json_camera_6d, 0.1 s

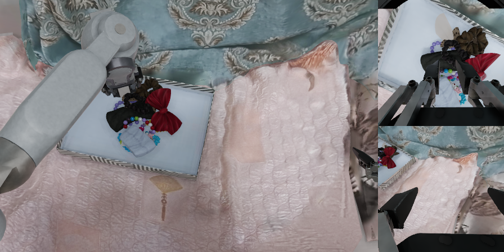R 344 23 864, -32 -43 85, 92 -37 16, 98. L -146 -75 1068, -4 22 97, 96 -27 10, 27. Camera 1055, 0 -42 -91
{"right": {"position": [0.344, 0.023, 0.864], "rotation": [-0.241, -0.827, -0.507, 0.917, -0.366, 0.160], "gripper": 0.098}, "left": {"position": [-0.146, -0.075, 1.068], "rotation": [-0.290, -0.935, 0.203, 0.956, -0.274, 0.102], "gripper": 0.027}}

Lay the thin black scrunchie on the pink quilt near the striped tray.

{"right": {"position": [0.344, 0.023, 0.864], "rotation": [-0.241, -0.827, -0.507, 0.917, -0.366, 0.160], "gripper": 0.098}, "left": {"position": [-0.146, -0.074, 1.080], "rotation": [-0.259, -0.945, 0.199, 0.965, -0.245, 0.093], "gripper": 0.026}}
